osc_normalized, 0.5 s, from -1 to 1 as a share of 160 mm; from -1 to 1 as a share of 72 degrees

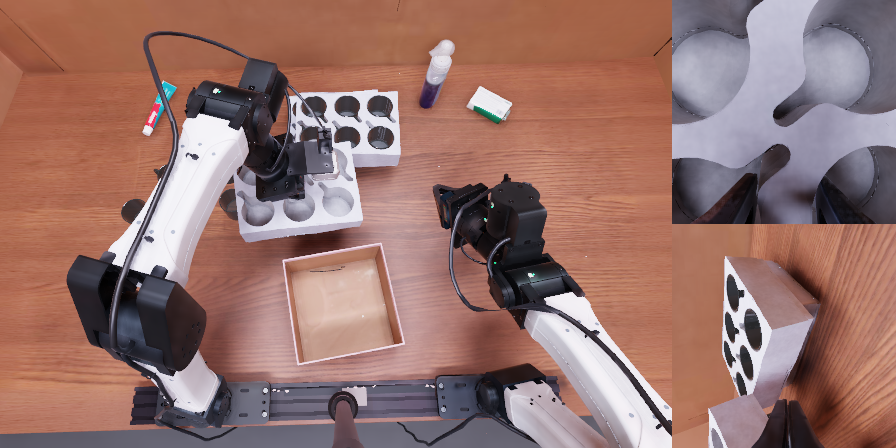R 340 -158 171, 78 33 -53, -47 -25 -85, 0. L 353 91 175, 2 -32 -95, -100 -7 1, 28. Camera 64 30 795, 33 -1 -94, -2 -100 0

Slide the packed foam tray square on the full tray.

[0.376, 0.436, -0.202, 0.059, -0.113, 0.033, 1.00, -0.011, 0.143, 0.007, -0.001, 0.012, 0.003, 0.60]
